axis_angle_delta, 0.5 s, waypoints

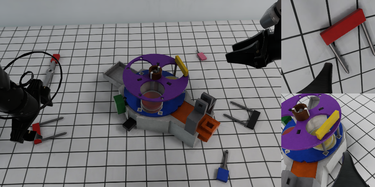R 454 -162 189, 37 76 -53, 82 -53 -20, 43. L 363 298 67, 27 -8 -96, 95 -17 28, 78. Camera 17 48 581, 64 1 -77, -1 -100 -2

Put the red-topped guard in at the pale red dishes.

right position: 0.0 0.0 0.0; gripper: 4.2
left position: -0.8 4.7 0.3; rotation: -0.40 0.42 0.81 31.8; gripper: 7.9
